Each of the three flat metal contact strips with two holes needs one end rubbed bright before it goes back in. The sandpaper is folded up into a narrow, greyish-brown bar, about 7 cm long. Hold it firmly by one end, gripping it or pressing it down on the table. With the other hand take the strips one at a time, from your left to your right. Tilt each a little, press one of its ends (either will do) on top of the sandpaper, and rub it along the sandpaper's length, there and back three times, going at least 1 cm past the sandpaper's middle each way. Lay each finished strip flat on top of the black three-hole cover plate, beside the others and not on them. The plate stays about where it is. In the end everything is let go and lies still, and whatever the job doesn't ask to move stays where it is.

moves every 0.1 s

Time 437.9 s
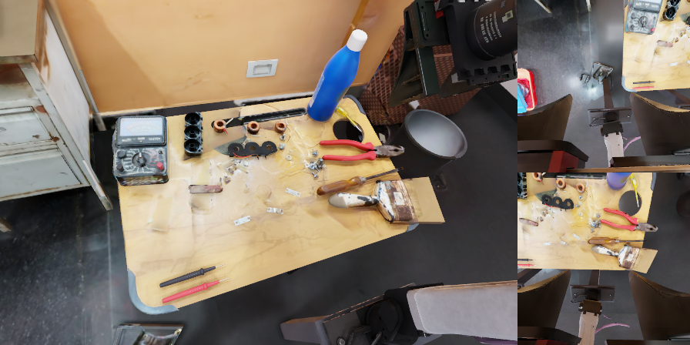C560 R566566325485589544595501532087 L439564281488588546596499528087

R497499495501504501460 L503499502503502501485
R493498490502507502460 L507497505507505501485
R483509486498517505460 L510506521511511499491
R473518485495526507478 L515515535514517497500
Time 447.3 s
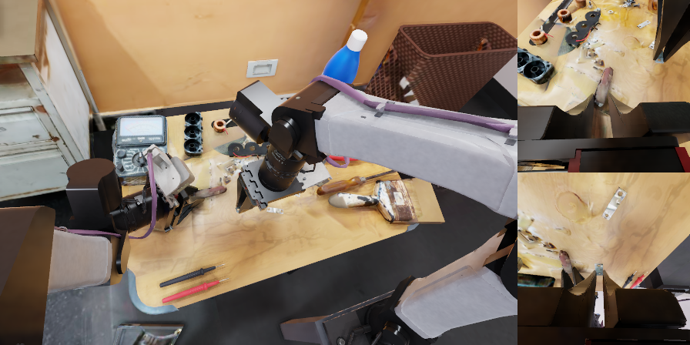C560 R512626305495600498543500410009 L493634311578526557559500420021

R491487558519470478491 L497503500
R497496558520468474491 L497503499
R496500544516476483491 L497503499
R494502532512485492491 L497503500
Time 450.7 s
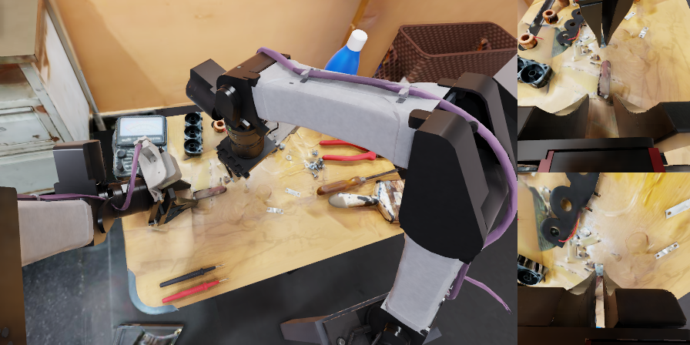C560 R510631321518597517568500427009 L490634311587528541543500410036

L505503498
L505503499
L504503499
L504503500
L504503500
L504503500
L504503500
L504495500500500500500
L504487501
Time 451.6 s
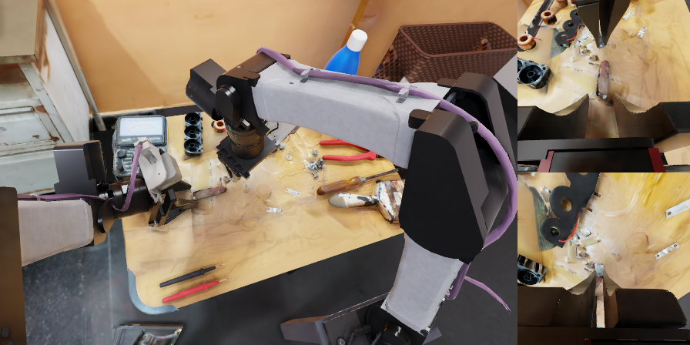C560 R510631321518597517568500427009 L490634310587527541542500409036

L505488502500499501500
L505487506502499502500
L504497504501499501500
L503507502499499500500
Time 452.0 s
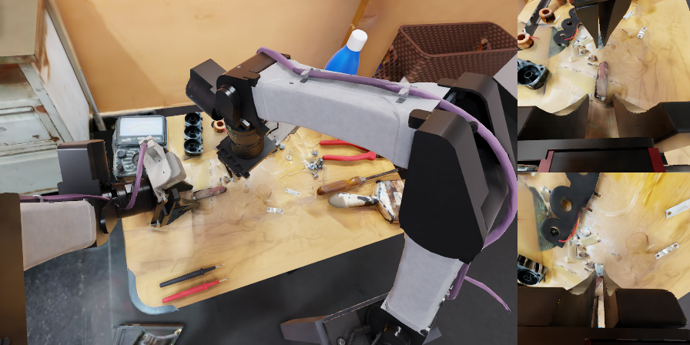C560 R510631321518597517568500427009 L491634310586529541543499410036

L503506500500501499500
L505505499501502498500
L504504499
L503504498
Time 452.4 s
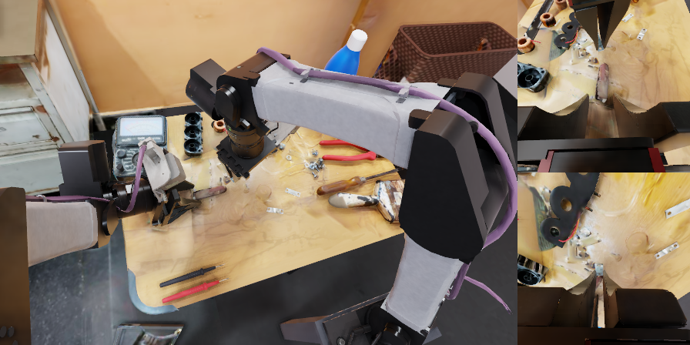C560 R510631321518597517568500427009 L492634311587527541542500409036

L503505498
L503505498
L503505498
L502505498
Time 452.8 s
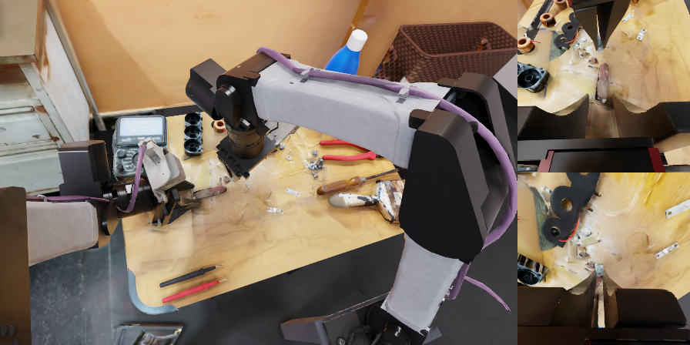C560 R510631321518597517568500427009 L492634311587527541542500409036

L502505498
L502504498
R494496498499501501491 L502505498498501500473
R489492496498502503491 L502504498498501500473
R484494492497504504491 L502504499499500501485
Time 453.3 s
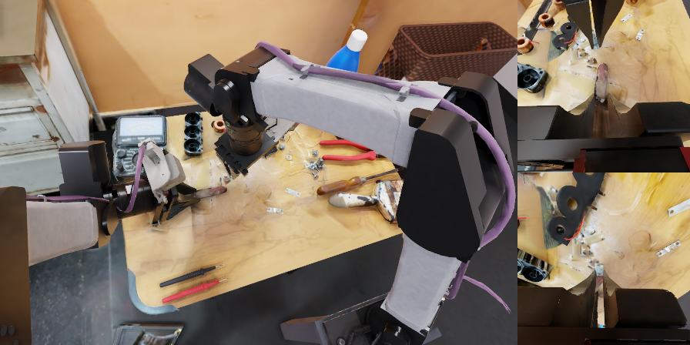C560 R509629322517597517568501426009 L492634310588526540542500409019

R480499486496506504491 L501504500499500501491
R482508484496506503491 L501504500499500501491
R485515485496506502491 L501504500499500501491
R492516488496505501491 L501504500
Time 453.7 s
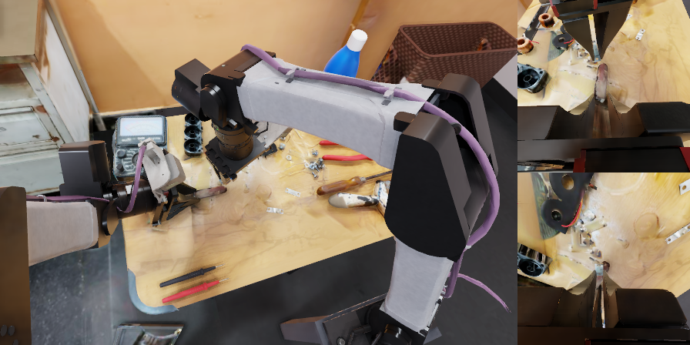C560 R504631319517598514565500424009 L492634310588526540542500409019

R497517490496503501491 L501504500
R500513493498502500491 L501504500
R504511494499501498491 L501504500
R504510494 L501504500
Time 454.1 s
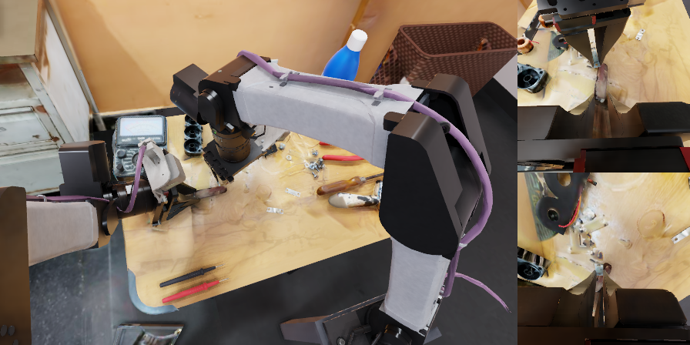C560 R504633319516598514563500423009 L492634310588526540542500409019

R504509494 L501504500
R504509494 L501504500
R504508494 L501504500
R504508494 L501504500
R504508494 L501504500
R504508494 L501504500
R504508494 L501504500
R504508494 L501504500
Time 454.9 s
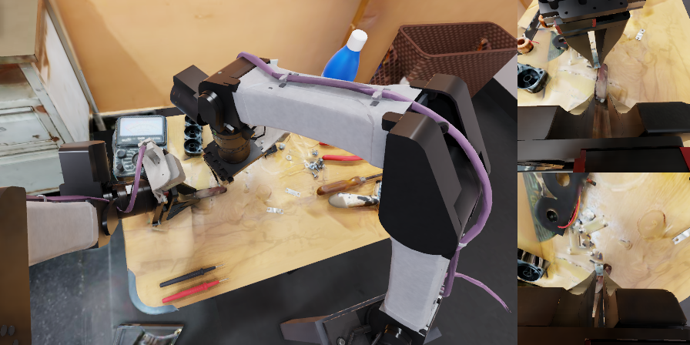C560 R504633319516598514563501422009 L492634310588526540542500409019

R504507494 L501504500
R504506493 L501504500
R504506493 L501504500
R504506493 L501504500
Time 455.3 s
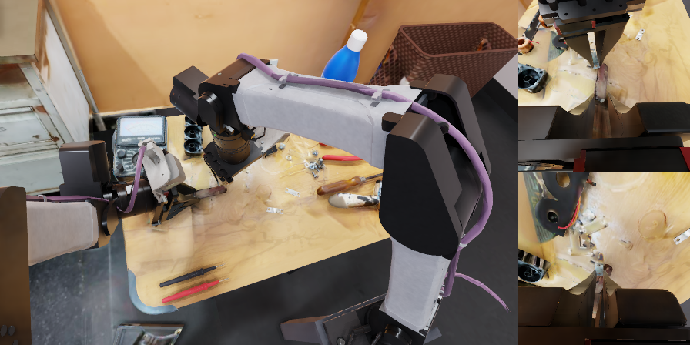C560 R504634319516598515562501422009 L492634310588526540542500409019

R504506493 L501504500
R505494500499499499491 L501504500
R506482507500499500491 L501504500
R510476502500501501491 L501504500
R513471497500503501491 L501504500
R504485495501502502491 L501504501
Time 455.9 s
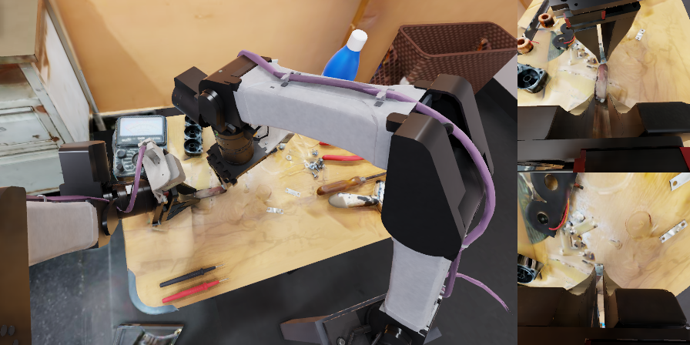C560 R506632317520597512562497422009 L492634310588526540541500409019

R496502494502501503491 L501504500
R495510495 L501504500
R495509496 L501504501
R496506497 L501504500
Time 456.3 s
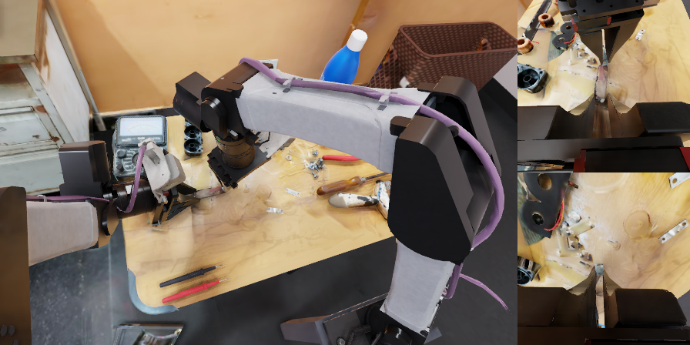C560 R506633316519597513562499421009 L492634310588526540541500409019

R495508497 L501504500
R495507497 L501504500
R496507497 L501504500
R496507497 L501504500
R496507497 L501504500
R496507497 L501504500
R496507497 L501504500
R496507497 L501504500
R496507497 L501504500
R489501499498500502491 L501504500
R482495501498500504491 L501504500
R475495498498500504491 L501504500
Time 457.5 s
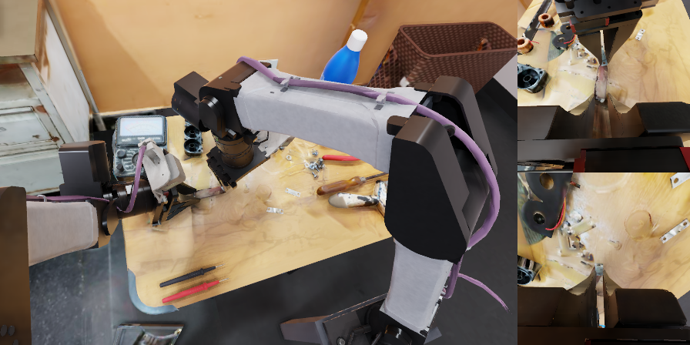C560 R506633317520597513562498421009 L492634310588526540541500409019

R470496494498500505491 L501504500
R472497490497500505491 L501504500
R476498490497500504491 L501504500
R479498490497501503491 L501504501
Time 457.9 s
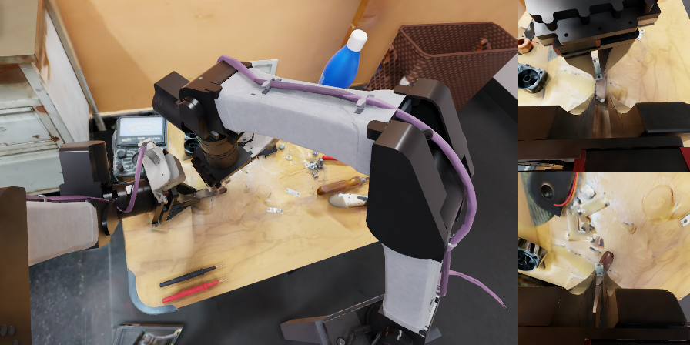C560 R498633316517597514562500422009 L492634310588526540541500409019

R479498490497501503491 L501504501
R479498490498501503491 L501503500
R480498490498501503491 L501503500
R496506495497501499491 L501503500
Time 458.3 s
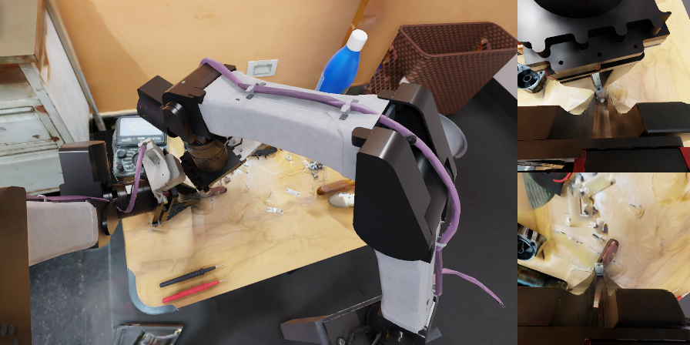C560 R494633314517597514562500422009 L492634310588526540541500409019

R512514501497501494491 L501503500
R513514501497501495491 L501503500
R512514500497500495491 L501503500
R512514499497500495491 L501503500
R512514499497500495491 L501503500
R512514499497500495491 L501503500
R512514499497500495491 L501503500
R512514498497500495491 L502503500
R512514498497500494491 L501503500
R513504504499500496491 L501503500
R512494511502500499491 L501503500
R517494514 L502503500
R523494516503501498491 L501503500
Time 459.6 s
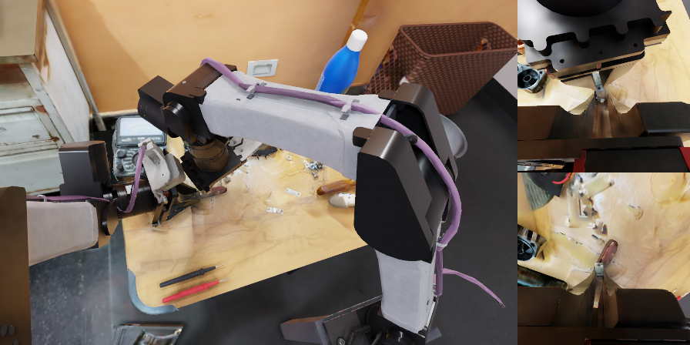C560 R495633314517597514562500421009 L492634310588526540541500409019

R525494516502500497491 L501503500
R524495514502500497491 L501503500
R522495513502499498491 L501503500
R523495512503499498491 L501503500
